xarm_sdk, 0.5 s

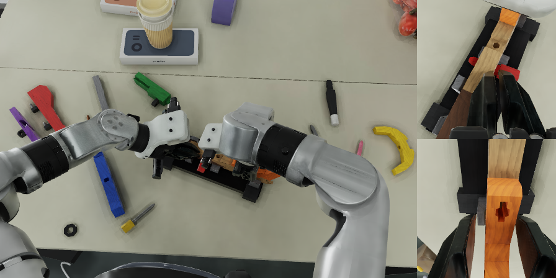R 291 -66 64, -3 -10 -99, 98 -22 -1, 31. L 304 41 76, 13 -78 -61, -98 -18 2, 3. Camera 62 -18 683, 41 6 -91, 14 -99 0
right.set_servo_cartesian([290.9, -66.1, 64.0, -179.6, 5.8, 77.5])
right.set_gripper_position(327)
left.set_servo_cartesian([303.7, 40.7, 75.7, 177.8, -52.2, -77.8])
left.set_gripper_position(29)

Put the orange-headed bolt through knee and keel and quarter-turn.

right.set_servo_cartesian([291.4, -62.1, 107.0, -179.8, 6.2, 77.3])
right.set_gripper_position(339)
left.set_servo_cartesian([296.0, 90.7, 114.5, 189.6, -40.0, -98.2])
left.set_gripper_position(416)
